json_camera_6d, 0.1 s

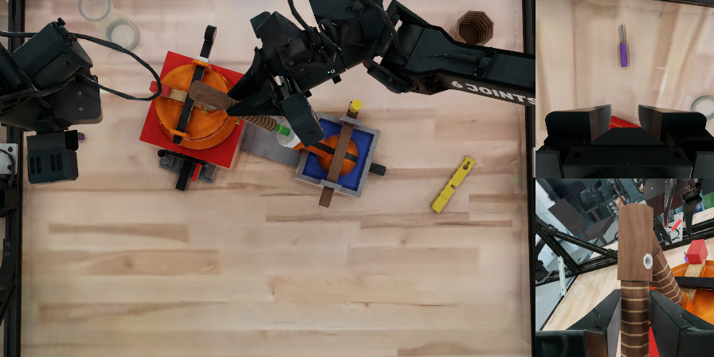R -42 -96 662, -88 42 21, -26 -81 52, 18. L -285 -82 760, 11 6 99, -12 -99 7, 31. Camera 865, -1 -4 -100
{"right": {"position": [-0.042, -0.096, 0.662], "rotation": [-0.389, -0.408, -0.826, -0.263, -0.810, 0.524], "gripper": 0.018}, "left": {"position": [-0.285, -0.082, 0.760], "rotation": [-0.987, 0.126, 0.103, -0.119, -0.990, 0.074], "gripper": 0.031}}

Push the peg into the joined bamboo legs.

{"right": {"position": [-0.042, -0.096, 0.662], "rotation": [-0.389, -0.408, -0.826, -0.263, -0.810, 0.524], "gripper": 0.000}, "left": {"position": [-0.315, -0.073, 0.808], "rotation": [-0.985, 0.172, 0.013, -0.171, -0.984, 0.044], "gripper": 0.032}}
